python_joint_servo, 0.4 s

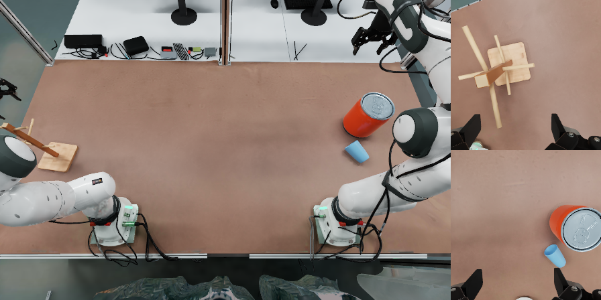R joints 2 2 -3 -83 -2 80 1, 533 -543 504, -8 -4 -100, -2 -100 4, 89. L joints 22 -19 18 -122 5 104 -31, 332 846 398, 2 0 -100, 94 -34 2, 88. Camera -188 19 1151, 42 -1 -91, 0 -100 1
right.servo_j([0.027, 0.042, -0.049, -1.451, -0.026, 1.401, 0.009])
right.gripper.move(0.089)
left.servo_j([0.392, -0.337, 0.309, -2.128, 0.093, 1.809, -0.544])
left.gripper.move(0.088)

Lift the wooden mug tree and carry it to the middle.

left.servo_j([0.445, -0.339, 0.350, -2.172, 0.120, 1.878, -0.602])
